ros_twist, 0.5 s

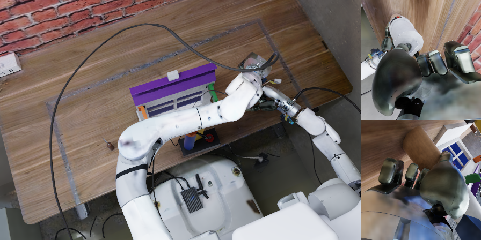R 442 -273 82, 28 94 -17, -96 29 0, 68, tips 37 -123 244, 36 -209 245, 32 -140 150, 53 -143 142, 67 -149 120. L 450 -271 261, 1 -1 -100, 75 -66 1, 9, tips -3 155 233, -4 176 232, 4 149 142, 22 153 132, 41 163 118. Camera 101 162 1357, 28 -12 -95, -39 -92 0

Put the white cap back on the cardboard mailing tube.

right_twist: {linear: {x: 0.000, y: 0.000, z: 0.000}, angular: {x: 0.01, y: 0.01, z: 0.00}}
right_gripper: {position: 0.024}
right_thumb: {thumb_x: 0.000, thumb_y: 0.000, thumb_z: 0.000}
right_index: {index_x: 0.000, index_y: 0.000, index_z: 0.000}
right_middle: {middle_x: 0.000, middle_y: 0.000, middle_z: 0.000}
right_ring: {ring_x: 0.000, ring_y: 0.000, ring_z: 0.000}
right_little: {little_x: 0.000, little_y: 0.000, little_z: 0.000}
left_twist: {linear: {x: 0.002, y: -0.003, z: 0.002}, angular: {x: -0.01, y: 0.00, z: -0.10}}
left_gripper: {position: 0.000}
left_thumb: {thumb_x: 0.000, thumb_y: 0.000, thumb_z: 0.000}
left_index: {index_x: 0.000, index_y: 0.000, index_z: 0.000}
left_middle: {middle_x: 0.000, middle_y: 0.000, middle_z: 0.000}
left_ring: {ring_x: 0.000, ring_y: 0.000, ring_z: 0.000}
left_little: {little_x: 0.000, little_y: 0.000, little_z: 0.000}
